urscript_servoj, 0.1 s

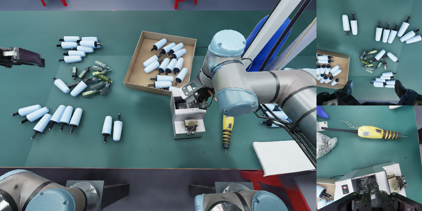R joints 94 -101 122 -110 -90 -77, 374 -158 181, 0 0 -100, -99 14 0, 11. L joints 71 -126 113 -104 -82 -16, 376 370 414, 48 -2 -88, 1 100 -2, 88. Camera 86 0 757, 43 1 -90, 1 -100 -1
servoj([1.6464, -1.7626, 2.1207, -1.9249, -1.5779, -1.3403]) # right
rq_move(223) # right
servoj([1.2376, -2.2007, 1.9642, -1.8067, -1.4320, -0.2844]) # left
rq_move(0) # left

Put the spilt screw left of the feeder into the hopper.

servoj([1.6027, -1.9841, 2.2620, -1.8429, -1.5770, -1.1587]) # right
rq_move(218) # right
